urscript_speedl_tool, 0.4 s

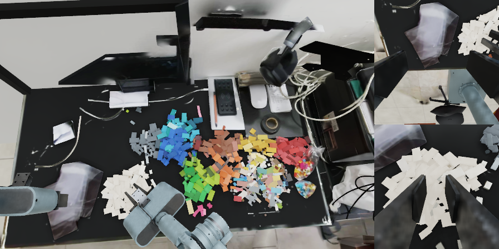R -153 780 38, -57 72 40, 67 12 73, 26. L -333 618 9, 1 100 2, 100 -1 3, 88. Camera 810, 1 95 31, 100 -1 0

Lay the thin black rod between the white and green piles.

speedl(in_tool([0.009, 0.007, -0.020, 0.00, -0.01, 0.00]), a=5) # right
rq_move(183) # right
speedl(in_tool([0.000, 0.000, 0.000, 0.00, 0.00, 0.00]), a=5) # left
rq_move(2) # left
